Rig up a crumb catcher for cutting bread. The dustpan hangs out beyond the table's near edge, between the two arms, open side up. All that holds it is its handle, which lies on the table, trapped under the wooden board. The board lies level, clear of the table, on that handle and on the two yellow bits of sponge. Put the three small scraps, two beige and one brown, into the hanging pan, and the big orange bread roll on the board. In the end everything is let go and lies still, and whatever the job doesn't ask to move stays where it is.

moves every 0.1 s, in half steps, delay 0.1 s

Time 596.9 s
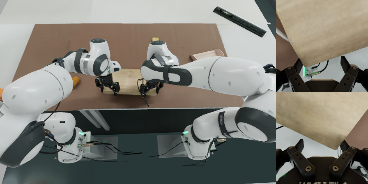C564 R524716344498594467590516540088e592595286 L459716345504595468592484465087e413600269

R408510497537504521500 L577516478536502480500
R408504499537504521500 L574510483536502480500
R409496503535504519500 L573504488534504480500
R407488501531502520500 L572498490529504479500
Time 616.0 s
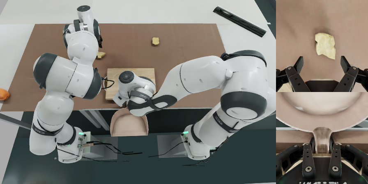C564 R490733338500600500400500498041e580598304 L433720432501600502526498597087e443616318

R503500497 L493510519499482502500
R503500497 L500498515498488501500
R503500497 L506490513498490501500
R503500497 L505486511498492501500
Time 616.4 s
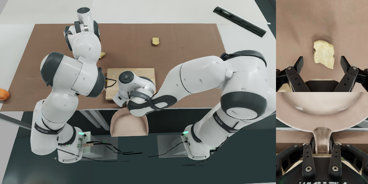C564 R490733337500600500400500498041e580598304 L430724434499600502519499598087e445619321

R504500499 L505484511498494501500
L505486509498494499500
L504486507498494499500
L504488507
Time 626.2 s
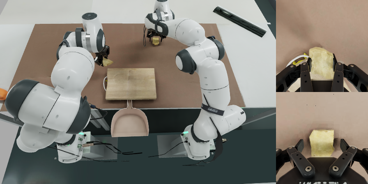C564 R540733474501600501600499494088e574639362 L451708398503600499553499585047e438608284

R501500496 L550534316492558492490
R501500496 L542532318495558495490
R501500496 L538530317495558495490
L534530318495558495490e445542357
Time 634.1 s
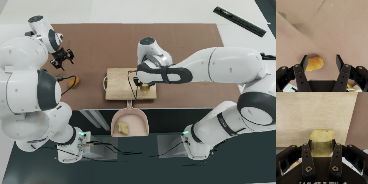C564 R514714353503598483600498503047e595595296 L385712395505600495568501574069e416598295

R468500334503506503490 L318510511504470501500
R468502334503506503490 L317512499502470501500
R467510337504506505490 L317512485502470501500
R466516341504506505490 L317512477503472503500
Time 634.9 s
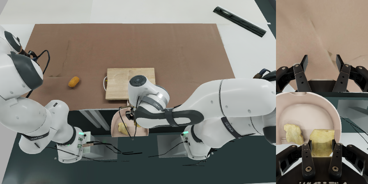C564 R505719303503598479600498505047e601595284 L334709386503600499539500592069e402597301

R487580485503508503490 L322520436501480502500
R487574497501508502490 L322522429501482502500
R485560498501506502490 L325522422501484502500
R484548496 L328524419502486501500
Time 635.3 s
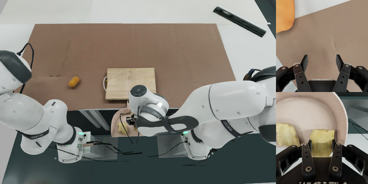C564 R505729300502598480600498504047e597595286 L311708374501600500525500597069e394597302

R484534496 L341526422501490502500
R486526496 L353528427501492502500
R487516497 L378530443
R487512497 L401530457501500502500
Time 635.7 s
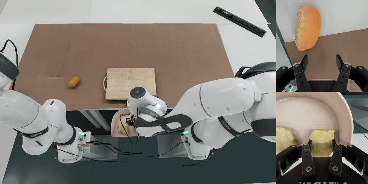C564 R505733300503598479600498503047e593595289 L292707361500600501516499599069e386597302

R487508497 L421530470
R487508497 L435530477498504501500
R487508499 L448530484
R487508499 L457530489496506501500
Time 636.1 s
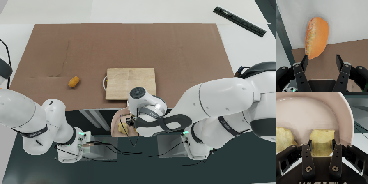C564 R504733300503598480600498503047e592595289 L284707356500600502513498599069e381598301

R491508496 L464532491496506501500
R495506495 L467532493498506501500
R496504495 L469532492
L469532492
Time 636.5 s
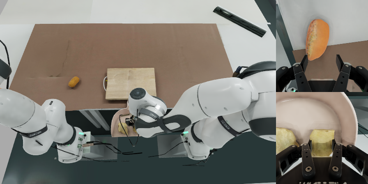C564 R503734300501598481600499502047e591595290 L283707356500600502514499599069e380598301

L471530494
L479526498
L488518503
L497508505
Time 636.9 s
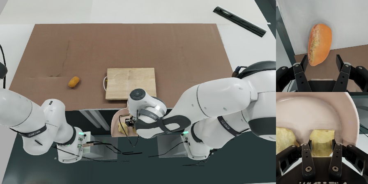C564 R503735300501598481600499502047e591595290 L279710354500600501515499599069e377599302

L503498503
L504492501
L506492498
L505494496
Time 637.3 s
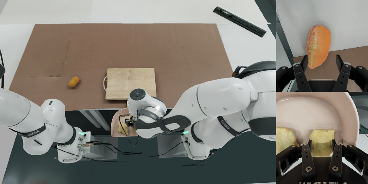C564 R503735300501598481600499502047e591595290 L278711356500600501516499599069e375600302

L507494494
L507496494
L507496494
L507496494
L509498495
L509500495
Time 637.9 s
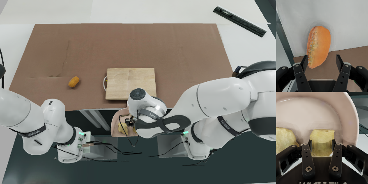C564 R503735300501598481600499501047e591595290 L278710356499600501516499599069e375599302

L507502496
L505502496
hold
hold
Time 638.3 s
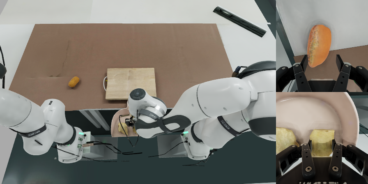C564 R503735300501598481600499501047e591595290 L279711355499600501516499599069e376599302

hold
hold
R501498502500500500522 L500526500500506500518
R501498502500500500522 L499552498500512500518
R500498500500500500522 L498578499500518500517
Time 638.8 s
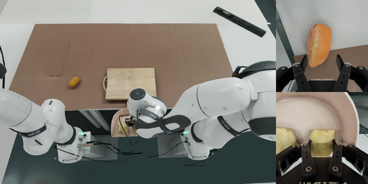C564 R503735300501598481600499501050e591595290 L280712354500600500517500599076e376599302

R500498500500500500516 L492596502500522500505
R501472502 L488592508502516499500
R503444503 L484580511502510499500
R510418520 L483558513504506501500
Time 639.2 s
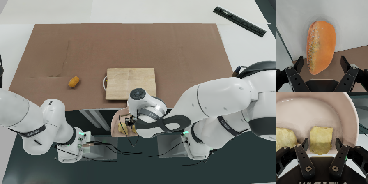C564 R503734300501598481600500501069e592595289 L281722353500600499524501597087e372600302

R519400536502500499500 L482540511
R540406584506500498500 L484526511
R562422626508498498500 L486516508
R582446660510496497500 L485514506
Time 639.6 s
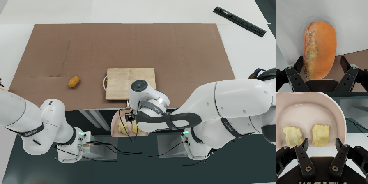C564 R504721306500598481600500499069e601595285 L281727353501600500524500597087e369601303

R594464673510494497500 L485514506
R606478672510494497500 L485514506
R612486664509494495500 L485514506
R622486655511496495500 L489514505
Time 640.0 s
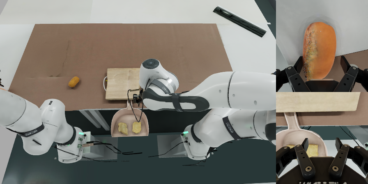C564 R516714331498599486600502499069e607596282 L280727354500600500525500597087e369602303

R627484649511496495500 L491512505
R634480643511496495500 L492508502
R638480638511494495500 L494502502
R645478632511494495500 L496496501
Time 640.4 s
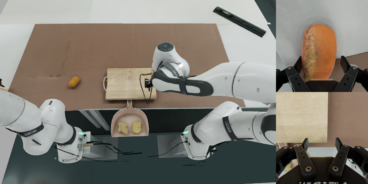C564 R532711355498600491600502499069e608596281 L279729354500600501526499597087e367602303

R646476629511494495500 L497494503
R649476622509496495500 L497494503
R650474620509496495500 L499496502
R640478606507496494500
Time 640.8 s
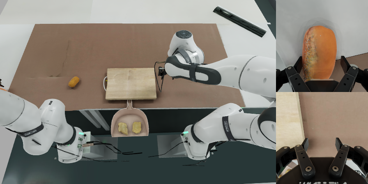C564 R553708374498600496600502499069e609596281 L279729354499600501526499597087e367602303

R631482596507494494500
R603488573504494493500 L504500501
R583494558502494493500 L504500501
R557502542500494492500 L504500501
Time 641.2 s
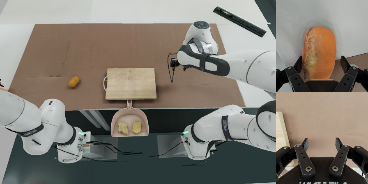C564 R570704387497600500600503499069e609596281 L278728354499600501526499597087e367602303

R545506535500494492500
R532508526498494492500
R527510522498494492500
R522510521498496492500
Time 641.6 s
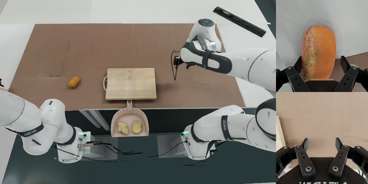C564 R574703389497600501600503499069e609596281 L279728354500600501526499596087e367602303

R522510519498496492500
R522508519498496492500
R521508517498496492500
R519508515498496492500
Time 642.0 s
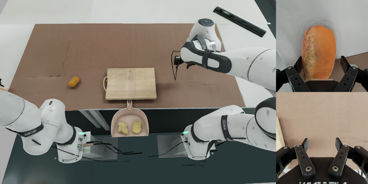C564 R575704390498600501600502500069e609596282 L279728354500600501526499596087e367602303

R511506509498496494500
R505504505
hold
R499498496
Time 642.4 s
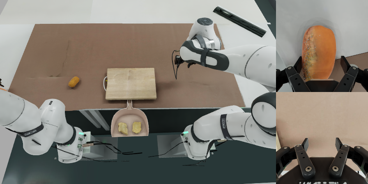C564 R577705392501600500600499501069e607595285 L279728354500600501526499596087e367602303

R499496496
R501496496
R501496496
R501496496
R501496496
R501496496
R501496496
R501496496
R501496496
R501498496
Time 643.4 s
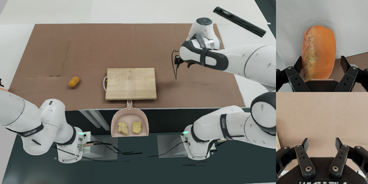C564 R577705392501600500600499502069e607595285 L279728354500600501526499596087e367602303

hold
hold
hold
R499504498
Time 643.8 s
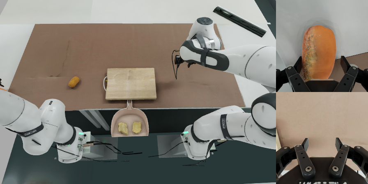C564 R577704392501600500600499502069e607595284 L279728354500600501526499597087e367602303

R499504498
L500500500500500500460
L500500500500500500460
L500500500500500500460
L500500500500500500460
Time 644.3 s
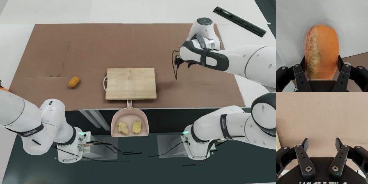C564 R577705392501600500600499502069e607595284 L279728354500600501526499597068e367602303

L500500500500500500460
L500500500500500500460
L504476501500500500460
L509452502
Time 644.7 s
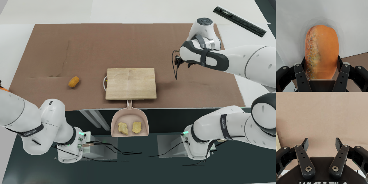C564 R577705391501600500600499502069e607595284 L279728354500600501526499597066e367602303

L539432512
L571416524
L623424538
L662436544
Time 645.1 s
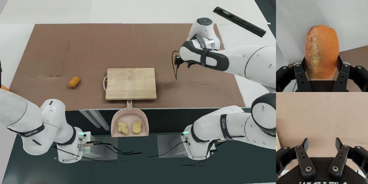C564 R577705391501600500600499502069e607595284 L282721357501600501526499597066e373600303

L690458540
L697474530
L695482520
L689486515
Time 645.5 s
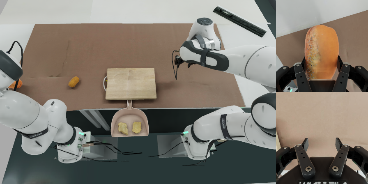C564 R577705392501600500600499502069e607595284 L307715367502600501527498596066e391597302

L684486511
L681484509500498506490e644514437
L678484506500498506490e637522426
L678484506500498506490
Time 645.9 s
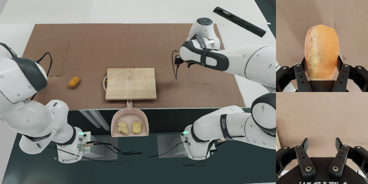C564 R577705392501600500600499502069e607595284 L335713373502600500527499596066e409597297

L678486504502498506490
L675488501502498506490
L671490496502498508490
L668490492502498508490
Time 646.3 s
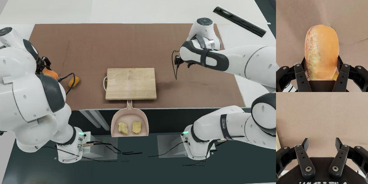C564 R577705392501600500600499502069e607595284 L364711378503600499527500596066e423600286

L666490491504496507490
L663490490504496507490
L661490488504496507490
L659492489504498507490
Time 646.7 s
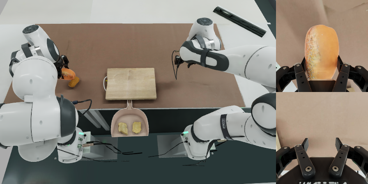C564 R577705392501600500600499502069e607595284 L392709379502600499527500596066e431605275

L658492487504498505490e531540425
L659490489504498505490e521534436
L661488490
L664488491
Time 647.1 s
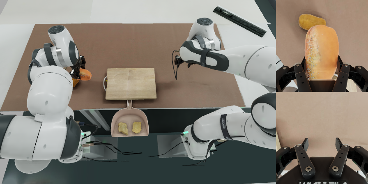C564 R577705392501600500600499502069e607595284 L419708378501600499527501596066e434609265

L665490489
L665490487
L664490485
L664492483
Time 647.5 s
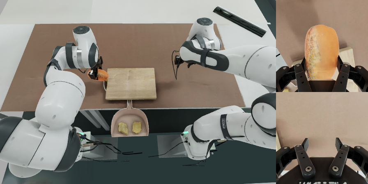C564 R577705392501600500600499502069e607595284 L446706376500600499527501596066e434611261

L663494481
L665498481
L659508480
L651518483
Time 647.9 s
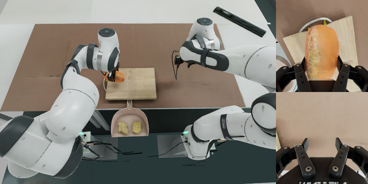C564 R577705392501600500600499502069e607595284 L473704372499600502527499596066e437613260

L620536489
L593548497497498497490e531502543
L552556508496498495490e524500541
L527560515496496495490
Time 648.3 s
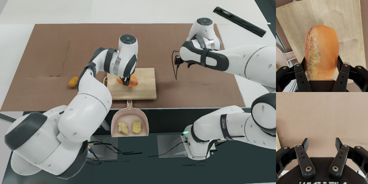C564 R577705392501600500600499502069e607595284 L491708368497600502528499596066e441615262

L509556516496496493490
L503550518498496494490
L500540515498498494490
L497536513
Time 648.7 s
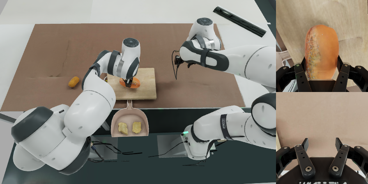C564 R577705392501600500600499502069e607595284 L494714368498600501527500596066e442615265

L497530511
L495526512
L496522514
L496520514
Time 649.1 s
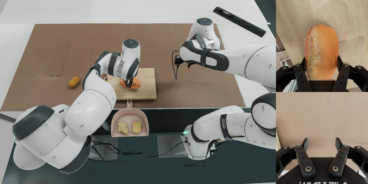C564 R577705392501600500600499502069e607595284 L494715368498600500527500596066e443615266

L496520514
L496520514
L494518510
L494514508
L497506503
